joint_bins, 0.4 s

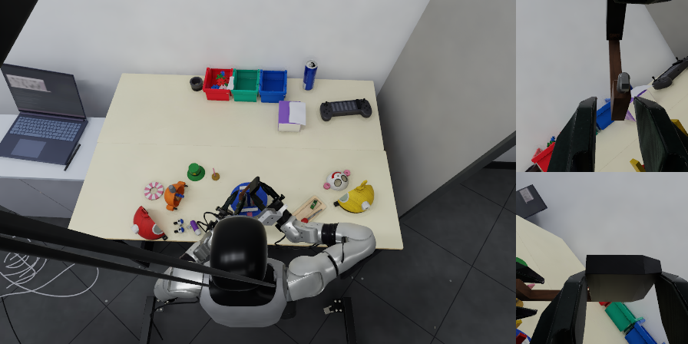R joints -61 -70 88 -37 15 -5 -50, 271 -19 221, 68 70 24, 39 -62 68, 41. L joints -6 31 -35 -11 18 -22 24, 281 36 153, 77 -52 36, -26 -78 -57, 24. Camera -110 -47 1058, 47 3 -88, 2 -100 -2

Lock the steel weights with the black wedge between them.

128 128 128 128 128 128 128 0 127 127 128 128 128 129 128 0
